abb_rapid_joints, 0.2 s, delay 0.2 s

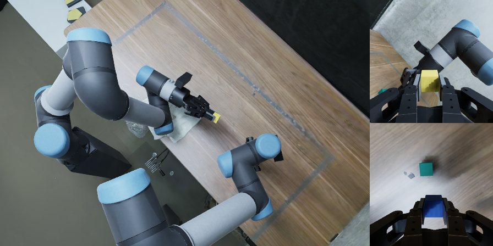R joints -199 -79 118 -129 -90 14, 503 -286 95, 0 0 -100, -55 -84 0, 23. L joints -211 -53 121 -249 -134 -45, 476 -80 243, 25 -97 0, -68 -18 71, 23. Camera 230 -211 1270, 15 16 -97, 73 -69 0
T_ROB_R: MoveAbsJ [-199.4,-79.0,117.9,-128.8,-90.1,13.5], vmax, fine, tool0;
T_ROB_R: g_MoveTo 23.1;
T_ROB_L: MoveAbsJ [-211.1,-52.8,121.1,-248.6,-134.4,-45.4], vmax, fine, tool0;
T_ROB_L: g_MoveTo 23.0;

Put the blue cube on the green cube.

T_ROB_R: MoveAbsJ [-198.9,-75.1,113.5,-128.3,-90.1,11.1], vmax, fine, tool0;
T_ROB_R: g_MoveTo 0.0;
T_ROB_L: g_MoveTo 0.4;
